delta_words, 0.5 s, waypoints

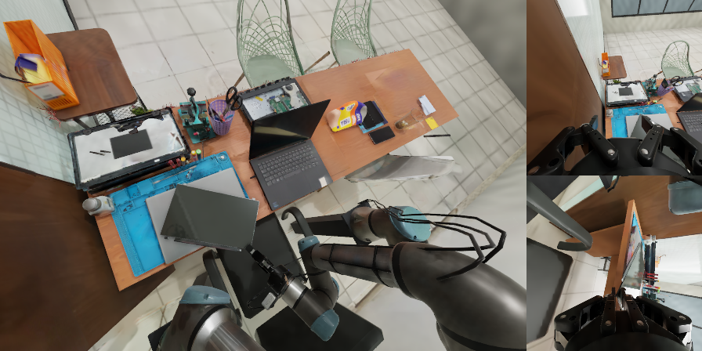R 107 685 -72, -63 51 59, -37 -86 35, 13. L -284 254 -19, -23 83 51, 93 3 37, 88. Camera 716, 21 93 28, 98 -22 0

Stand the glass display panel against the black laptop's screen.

R right 4 up 2 near 32 cw 5 close 13
